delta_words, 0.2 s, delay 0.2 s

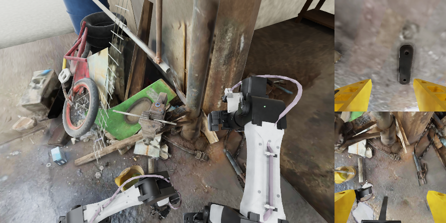R 222 496 352, -1 88 48, 100 -1 3, 94. L -26 1152 184, -3 100 0, 82 2 -57, 55. Camera 1204, 1 77 63, 100 -1 0

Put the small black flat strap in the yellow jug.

L right 5 down 4 near 2 tipright 1 close 1
